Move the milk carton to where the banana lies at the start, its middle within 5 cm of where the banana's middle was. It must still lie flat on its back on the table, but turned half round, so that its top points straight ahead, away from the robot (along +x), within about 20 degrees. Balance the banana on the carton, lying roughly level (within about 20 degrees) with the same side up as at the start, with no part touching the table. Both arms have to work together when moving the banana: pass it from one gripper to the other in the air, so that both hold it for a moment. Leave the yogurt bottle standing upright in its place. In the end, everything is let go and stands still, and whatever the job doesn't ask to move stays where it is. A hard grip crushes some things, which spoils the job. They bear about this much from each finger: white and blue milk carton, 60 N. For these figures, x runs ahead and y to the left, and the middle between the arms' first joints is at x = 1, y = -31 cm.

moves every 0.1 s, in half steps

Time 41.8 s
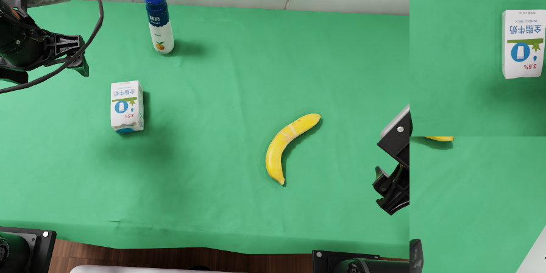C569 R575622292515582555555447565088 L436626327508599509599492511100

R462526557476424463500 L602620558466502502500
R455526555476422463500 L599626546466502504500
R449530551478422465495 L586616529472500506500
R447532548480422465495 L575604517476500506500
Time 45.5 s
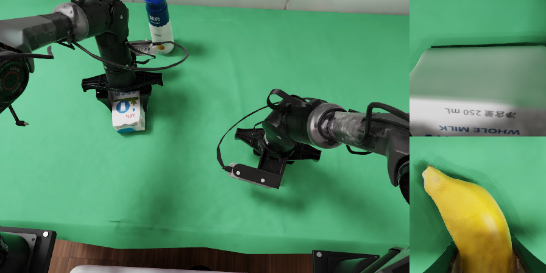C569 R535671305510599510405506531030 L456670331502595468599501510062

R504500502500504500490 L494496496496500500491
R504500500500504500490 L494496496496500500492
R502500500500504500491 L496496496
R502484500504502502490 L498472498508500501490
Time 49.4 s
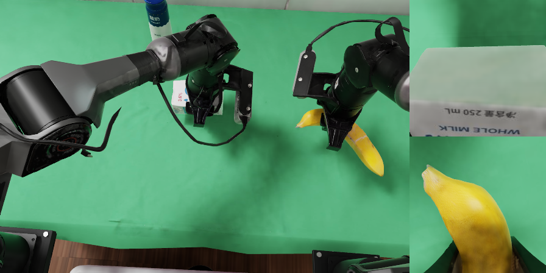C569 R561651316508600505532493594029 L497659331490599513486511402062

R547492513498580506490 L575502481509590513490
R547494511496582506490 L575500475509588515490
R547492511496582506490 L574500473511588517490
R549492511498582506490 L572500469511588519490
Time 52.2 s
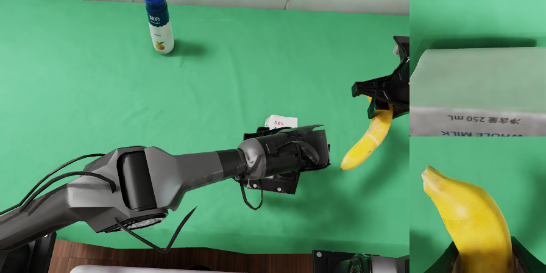C569 R583646317499600495600500493029 L538669311503593537401499513061

hold
hold
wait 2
L498502498498500502532
L498502498498500502532
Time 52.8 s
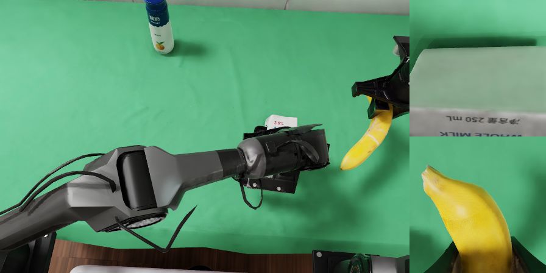C569 R583646317499600495600500493029 L537670312503593537401498513079

L500500498500502502522
L504498494
L504496494
L504498496
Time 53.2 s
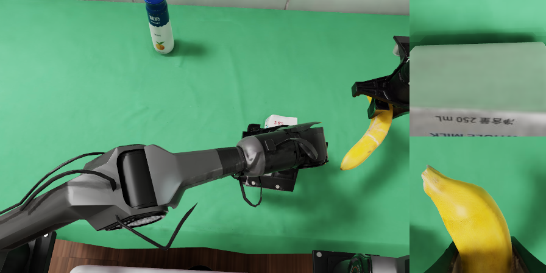C569 R583646317499600495600500493029 L537670313503593537401498513092

L504498496
L501474488502500500500
L497450480506500500500
R473500512500498500490 L488408465512504499500
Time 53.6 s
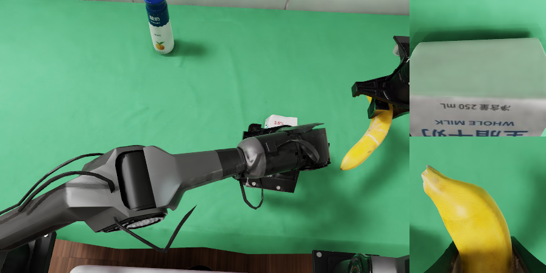C569 R583646317499600495600500493029 L537666311503592539401497514092

R445498522500494502490 L479372455518508497500
R402496530500490504490 L448372441516522501500
R370496532500488506490 L420386435514536503500
R349496524500486506490 L401406432512546505492
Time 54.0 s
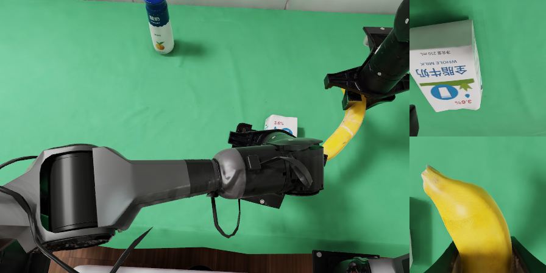C569 R568646322498600495600502499029 L526647302505589545404492525090

R343496514500486506490 L399414432512552505492
R342494500498488506490 L418428441510548503488
R343494490498488506490 L435440450508540501492
R344494476498488506490 L464466470506526500495
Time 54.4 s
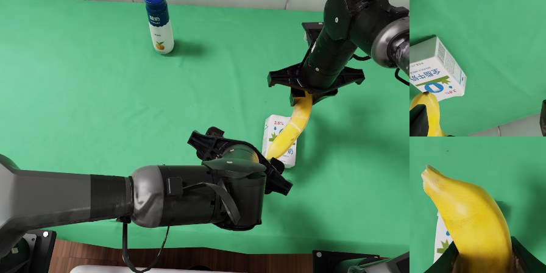C569 R542645323495600496600505507029 L512635294513587548412488547077

R346494468498488506490 L487484485502514498500
R371494464496490504490 L499496492502506498500
R395494463496492504490 L502498494
R440496474 L502498494
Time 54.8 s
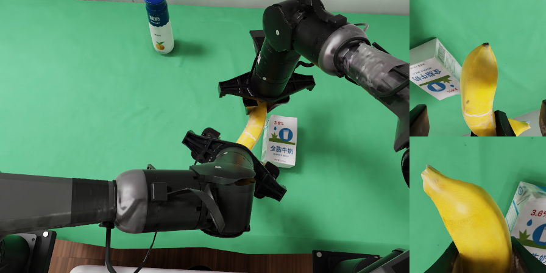C569 R522644319493600494599508513029 L511633293515587548414487550077

R471498486 L502498496
R490500495
R496500496
hold
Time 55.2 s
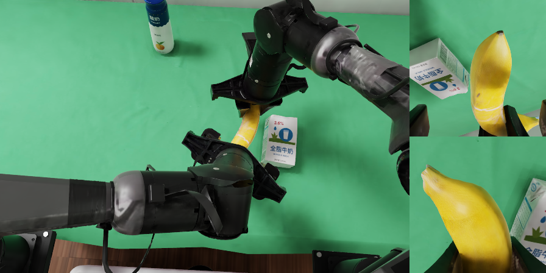C569 R520644318492600494599508513029 L512633292516586548415488550077

hold
hold
hold
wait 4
L501514508500502500495
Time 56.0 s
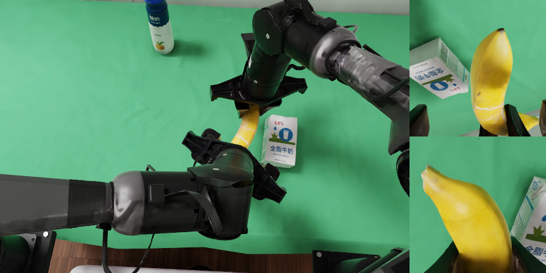C569 R519644317493600494599508513029 L512633292516586548415488551076

L503528518500504500495
L506544532500508500492
L507556542500510502495
L505556540500508502492
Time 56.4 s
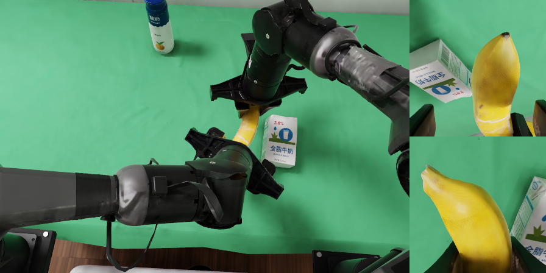C569 R519644317493600494599508513029 L513638295520586547417490554066

L504550532500508504495
L501532520500504504460
L501520512500502504460
L497514508498500504470
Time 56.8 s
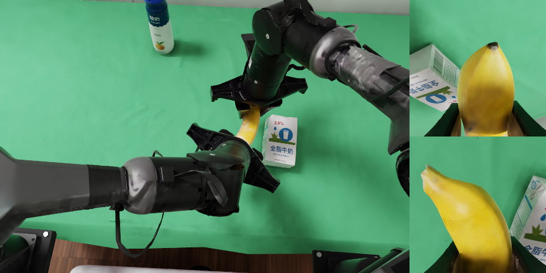C569 R520644317493600493599508514029 L513642298520586547418489555030

L498512506498502502488
L498512506498502502490
L500512504498502502491
L500510504498502502491
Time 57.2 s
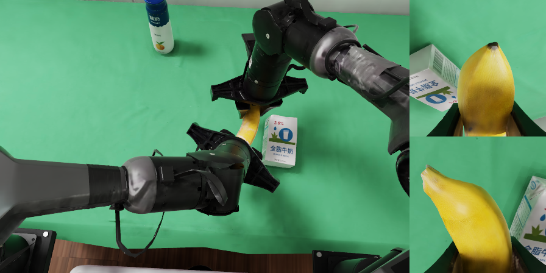C569 R520644317493600493599508513029 L513642299520586547418489556029

L500510502
L500508502
L500508500
L500506500
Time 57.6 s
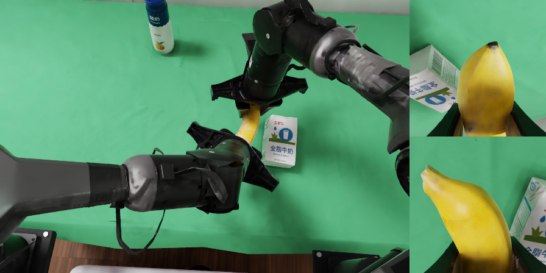C569 R520645318493600494599508512029 L513643299520586546418489556029

L502504500
L500504500
L502504498
hold
R498498498500498500534
R498498498500498500534
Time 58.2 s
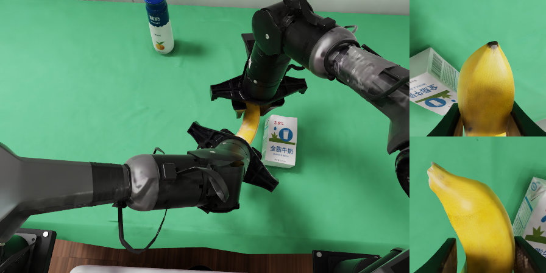C569 R519644317493600493599508513048 L513644299520587546419488557029

R500498498500500500523
R508500503 L498488500
R510502505 L498486500
R508502505 L498486500
R506502504 L498488502
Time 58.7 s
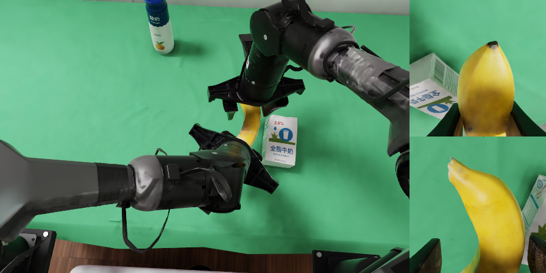C569 R518644317492599493599509513061 L513645299520587545419488558029

R505480510506502502500 L498490502
R503456518512502507500 L498494502
R538434528521506509507 L516502503500496498490
R574426533526508506507 L532510504500494498490
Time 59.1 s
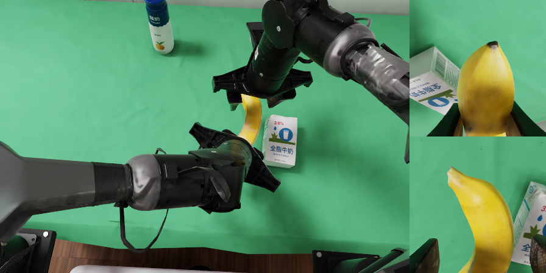C569 R521637320488599501599512512066 L515644299521586546418490557029

R614446525524512500506 L565522506498488494490
R639472513518514495500 L587536508496484494490
R652494496513514489505 L599548506492482493490
R654498490513514487500 L602556501490482495490
